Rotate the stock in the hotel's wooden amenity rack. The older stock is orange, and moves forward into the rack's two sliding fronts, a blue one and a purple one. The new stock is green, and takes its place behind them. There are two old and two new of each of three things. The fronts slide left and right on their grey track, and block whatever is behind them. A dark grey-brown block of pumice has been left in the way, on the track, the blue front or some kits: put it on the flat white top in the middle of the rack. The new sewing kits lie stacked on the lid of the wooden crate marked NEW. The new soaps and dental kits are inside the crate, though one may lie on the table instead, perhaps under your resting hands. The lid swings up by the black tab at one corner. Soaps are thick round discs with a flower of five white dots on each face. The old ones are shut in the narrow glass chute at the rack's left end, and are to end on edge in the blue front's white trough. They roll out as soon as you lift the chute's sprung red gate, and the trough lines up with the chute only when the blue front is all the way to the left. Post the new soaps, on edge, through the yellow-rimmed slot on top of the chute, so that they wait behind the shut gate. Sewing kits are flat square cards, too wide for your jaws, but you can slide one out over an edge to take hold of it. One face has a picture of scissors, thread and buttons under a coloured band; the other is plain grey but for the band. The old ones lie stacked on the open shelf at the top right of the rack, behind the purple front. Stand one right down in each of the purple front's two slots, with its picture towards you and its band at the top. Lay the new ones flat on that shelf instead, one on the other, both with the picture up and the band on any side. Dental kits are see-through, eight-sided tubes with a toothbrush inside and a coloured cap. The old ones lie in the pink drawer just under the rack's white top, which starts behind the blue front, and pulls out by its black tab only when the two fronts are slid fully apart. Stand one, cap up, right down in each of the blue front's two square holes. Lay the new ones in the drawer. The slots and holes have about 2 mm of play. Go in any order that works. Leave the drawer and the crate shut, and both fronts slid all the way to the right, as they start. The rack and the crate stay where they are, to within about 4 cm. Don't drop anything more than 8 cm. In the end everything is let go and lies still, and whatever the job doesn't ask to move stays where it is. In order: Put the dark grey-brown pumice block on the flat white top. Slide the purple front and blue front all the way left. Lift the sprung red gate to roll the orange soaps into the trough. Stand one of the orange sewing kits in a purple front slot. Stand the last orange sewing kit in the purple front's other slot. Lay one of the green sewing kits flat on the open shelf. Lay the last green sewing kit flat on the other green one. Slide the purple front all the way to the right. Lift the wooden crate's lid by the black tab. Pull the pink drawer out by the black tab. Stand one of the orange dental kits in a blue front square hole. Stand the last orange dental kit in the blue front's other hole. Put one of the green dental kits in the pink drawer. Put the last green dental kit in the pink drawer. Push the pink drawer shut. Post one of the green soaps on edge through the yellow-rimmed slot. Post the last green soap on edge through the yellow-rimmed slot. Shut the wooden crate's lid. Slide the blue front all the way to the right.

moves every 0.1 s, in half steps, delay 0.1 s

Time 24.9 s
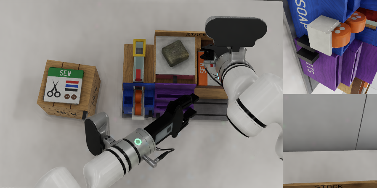C574 R546694336500577564600500500000e586639249 L534695301569539560501415553036e435658217

hold
hold
R498510502 L503514512502502498500
R498522504 L507526524504504496500
